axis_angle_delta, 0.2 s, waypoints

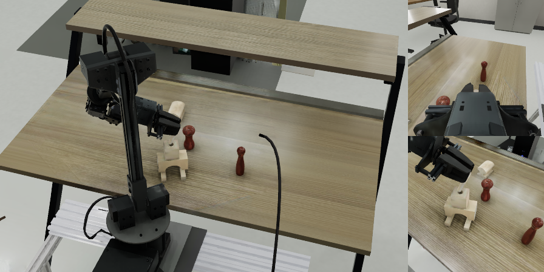R 220 10 118, 31 -87 -38, -94 -34 1, 7. Camera -591 -293 839, 73 22 -65, 28 -96 0

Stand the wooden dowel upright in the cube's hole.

position: 0.1 -0.1 -0.1; rotation: -0.01 0.20 -0.98 0.4; gripper: 0.0
